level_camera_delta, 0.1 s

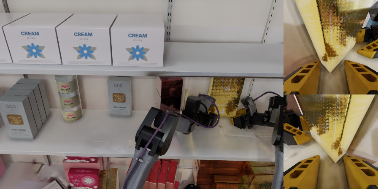R 437 648 888, -70 32 64, 67 -1 74, 52. L 317 636 897, 69 26 67, 69 2 -72, 50. Camera 662, 0 51 86, 100 0 0

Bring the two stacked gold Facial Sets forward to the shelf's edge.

R468503482496491507499 L521507462496510501499
